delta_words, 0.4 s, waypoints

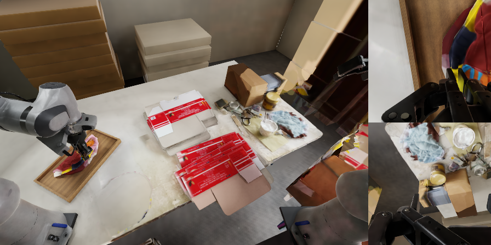R 519 321 470, -1 88 47, -100 0 -3, 87. L -432 669 392, -7 98 -17, -84 4 54, 9. Camera 720, 0 75 66, 100 0 0

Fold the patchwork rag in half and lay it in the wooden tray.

L right 12 down 14 near 6 tipaway 1 ccw 1 close 9
